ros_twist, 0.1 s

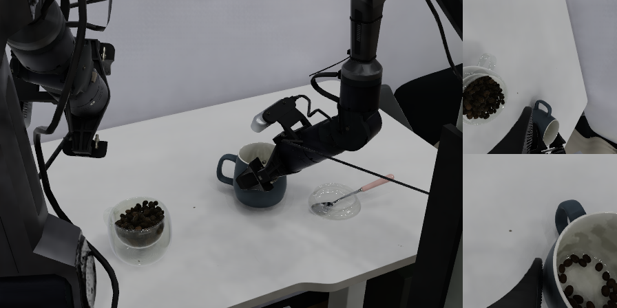R 377 -120 62, 68 36 -64, 47 -88 0, 90. L 343 154 258, 68 -33 -65, 57 -33 76, 99. Camera -435 326 669, 76 -37 -53, -43 -90 0

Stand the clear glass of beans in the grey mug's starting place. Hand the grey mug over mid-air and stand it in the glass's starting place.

right_twist: {linear: {x: 0.002, y: -0.004, z: -0.003}, angular: {x: 0.00, y: 0.00, z: 0.00}}
right_gripper: {position: 0.053}
left_twist: {linear: {x: -0.009, y: 0.015, z: 0.029}, angular: {x: -0.18, y: -0.35, z: -0.15}}
left_gripper: {position: 0.100}
